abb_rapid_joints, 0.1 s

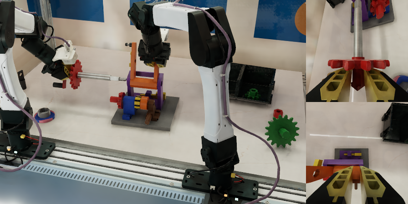R joints 47 103 93 -57 21 40, 328 -36 180, 51 2 -86, 6 -100 1, 12. L joints 13 81 52 -44 39 101, 294 265 121, 36 -56 -75, -92 -7 -39, 22. Camera -816 -344 756, 82 23 -52, 27 -96 0
T_ROB_R: MoveAbsJ [46.7,103.2,93.1,-56.9,21.1,39.7], vmax, fine, tool0;
T_ROB_R: g_MoveTo 11.8;
T_ROB_L: MoveAbsJ [13.0,81.2,51.9,-44.2,38.8,101.2], vmax, fine, tool0;
T_ROB_L: g_MoveTo 21.9;

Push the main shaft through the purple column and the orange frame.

T_ROB_R: MoveAbsJ [46.4,103.1,93.0,-56.4,20.5,39.4], vmax, fine, tool0;
T_ROB_R: g_MoveTo 0.0;
T_ROB_L: g_MoveTo 0.0;
